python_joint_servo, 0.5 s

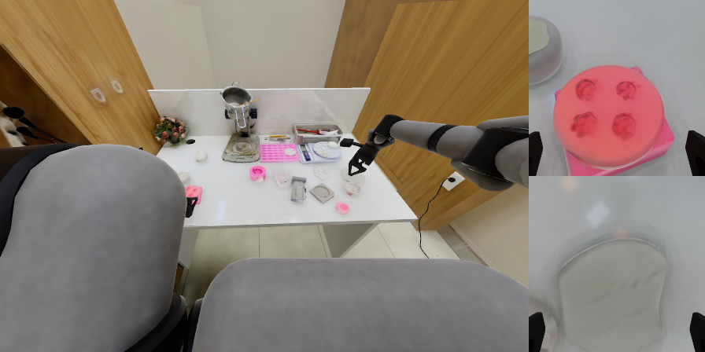R joints -60 36 -59 -53 15 39 -58, 587 -341 51, 9 11 -99, 76 -65 0, 89. L joints -33 90 -77 -107 67 -27 4, 425 361 46, 84 -18 -51, -21 -98 0, 88. Torso joints 560. Base. Camera 67 61 534, 70 0 -72, 0 -100 0
right.servo_j([-1.056, 0.636, -1.034, -0.922, 0.264, 0.673, -1.009])
right.gripper.move(0.089)
left.servo_j([-0.573, 1.572, -1.348, -1.875, 1.171, -0.473, 0.071])
left.gripper.move(0.088)
torso.move(0.560)
base.move(0.000, 0.000, 0.000)

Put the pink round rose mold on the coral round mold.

right.gripper.move(0.090)
left.servo_j([-0.650, 1.625, -1.361, -1.963, 1.121, -0.354, 0.045])
left.gripper.move(0.090)
